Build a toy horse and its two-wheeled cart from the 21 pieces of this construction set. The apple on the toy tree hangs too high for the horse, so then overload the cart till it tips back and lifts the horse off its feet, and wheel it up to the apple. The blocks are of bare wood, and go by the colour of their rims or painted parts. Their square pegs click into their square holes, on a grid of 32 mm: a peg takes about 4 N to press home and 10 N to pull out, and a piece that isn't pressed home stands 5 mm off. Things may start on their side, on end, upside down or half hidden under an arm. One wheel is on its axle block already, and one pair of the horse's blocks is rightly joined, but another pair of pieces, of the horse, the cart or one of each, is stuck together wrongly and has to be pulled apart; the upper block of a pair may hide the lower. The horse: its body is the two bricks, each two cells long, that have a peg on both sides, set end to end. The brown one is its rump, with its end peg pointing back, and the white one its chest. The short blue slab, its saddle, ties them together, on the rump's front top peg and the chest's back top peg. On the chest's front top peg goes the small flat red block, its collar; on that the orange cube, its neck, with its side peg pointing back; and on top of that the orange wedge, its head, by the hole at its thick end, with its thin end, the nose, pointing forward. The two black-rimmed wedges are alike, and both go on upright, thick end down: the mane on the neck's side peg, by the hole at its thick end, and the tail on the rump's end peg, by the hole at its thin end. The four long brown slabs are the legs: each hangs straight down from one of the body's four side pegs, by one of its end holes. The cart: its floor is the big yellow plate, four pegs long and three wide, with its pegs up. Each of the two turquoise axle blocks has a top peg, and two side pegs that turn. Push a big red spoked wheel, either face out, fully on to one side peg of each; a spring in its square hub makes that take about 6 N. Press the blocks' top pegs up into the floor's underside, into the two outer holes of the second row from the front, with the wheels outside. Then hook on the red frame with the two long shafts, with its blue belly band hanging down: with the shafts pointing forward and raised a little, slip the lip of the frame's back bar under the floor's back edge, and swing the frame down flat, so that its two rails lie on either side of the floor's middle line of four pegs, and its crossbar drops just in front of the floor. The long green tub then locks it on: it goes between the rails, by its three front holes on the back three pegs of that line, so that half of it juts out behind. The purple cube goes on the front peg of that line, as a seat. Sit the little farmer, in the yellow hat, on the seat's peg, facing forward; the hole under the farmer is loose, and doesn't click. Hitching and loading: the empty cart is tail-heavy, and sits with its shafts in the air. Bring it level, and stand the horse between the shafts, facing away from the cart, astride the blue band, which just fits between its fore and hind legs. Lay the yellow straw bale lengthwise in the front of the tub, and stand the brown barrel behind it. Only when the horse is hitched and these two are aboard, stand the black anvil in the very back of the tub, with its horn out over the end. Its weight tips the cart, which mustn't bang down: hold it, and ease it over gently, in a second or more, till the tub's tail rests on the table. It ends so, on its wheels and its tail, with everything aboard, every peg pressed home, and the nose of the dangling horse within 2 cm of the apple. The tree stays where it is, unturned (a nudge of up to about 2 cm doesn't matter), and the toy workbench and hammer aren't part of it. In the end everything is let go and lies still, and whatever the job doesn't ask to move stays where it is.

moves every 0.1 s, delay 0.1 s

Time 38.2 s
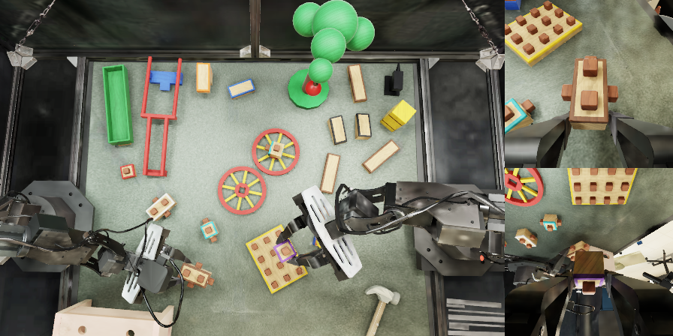C581 R513662239443576467453503588031 L465700222569565468542501591031

L513532493499505498490
L511529499
L508526502
L506515504498497500490
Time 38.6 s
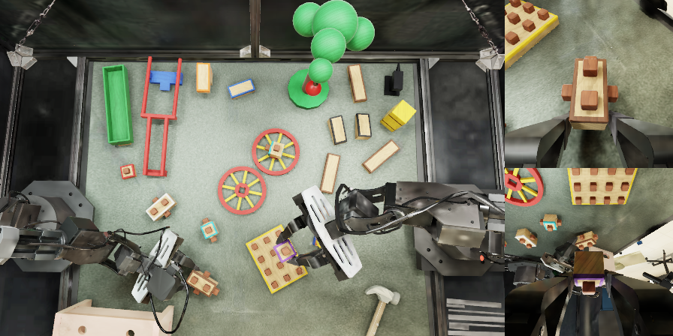C581 R513662239443576467453503588031 L467711220567565463548500588031

L505506505499497500490
L505501506499497500490
L504500505
L503501505
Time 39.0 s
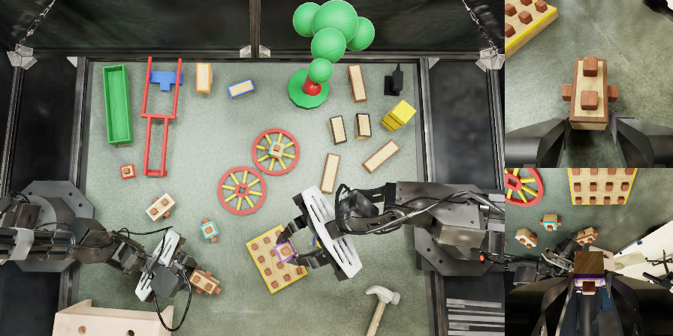C581 R513662239443576467453503588031 L467712220567564463548500588031

L504501505
L503500503
L502500502
hold
